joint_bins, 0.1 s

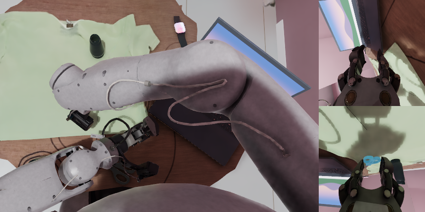R joints -7 -106 -48 -56 -33 -38 52, 389 11 58, 21 -26 -94, 74 67 -2, 47. L joints 59 -62 -1 -88 153 4 -6, 239 -101 94, 31 -86 -41, -14 38 -91, 33. Camera 177 21 831, 16 -21 -96, -19 -96 18

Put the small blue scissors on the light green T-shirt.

120 127 130 133 119 127 132 7 128 128 128 128 128 128 128 68
